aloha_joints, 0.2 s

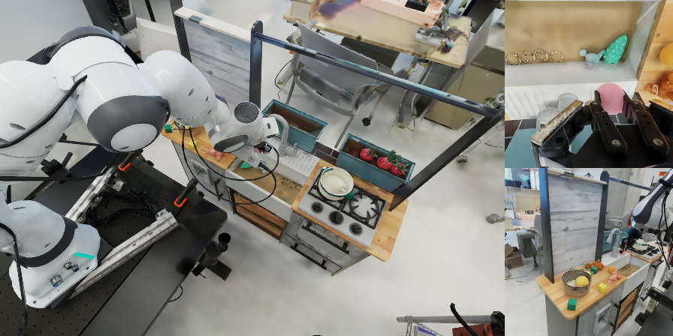R joints -32 54 14 -105 8 175 -34, 654 -193 94, 33 7 -94, -4 100 6, 31. Camera 134 -515 926, 44 29 -85, 56 -83 0
[-0.550, 0.945, 0.247, -1.826, 0.140, 3.051, -0.594, 0.35]

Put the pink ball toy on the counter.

[-0.471, 0.832, 0.218, -1.951, 0.169, 3.069, -0.517, 0.00]
